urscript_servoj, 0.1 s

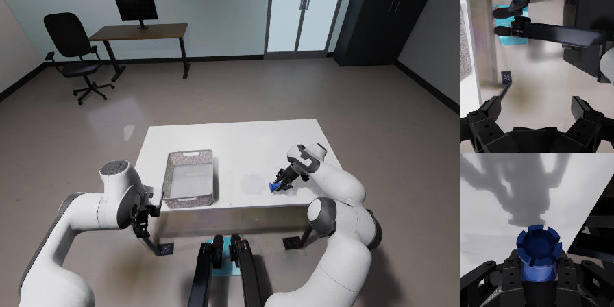R joints -38 47 30 -84 12 111 18, 661 -307 69, -10 57 -81, -99 -15 2, 34. L joints 1 -43 0 -145 1 103 44, 327 259 321, 1 1 -100, -100 -3 -1, 85. Camera -55 -58 1075, 70 1 -71, -2 -100 -3
servoj([-0.6606, 0.8166, 0.5197, -1.4651, 0.2028, 1.9339, 0.3123]) # right
rq_move(154) # right
servoj([0.0172, -0.7530, -0.0046, -2.5353, 0.0088, 1.7904, 0.7713]) # left
rq_move(0) # left

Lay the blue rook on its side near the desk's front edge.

servoj([-0.7036, 0.9180, 0.5467, -1.3874, 0.2584, 1.8549, 0.2334]) # right
rq_move(254) # right
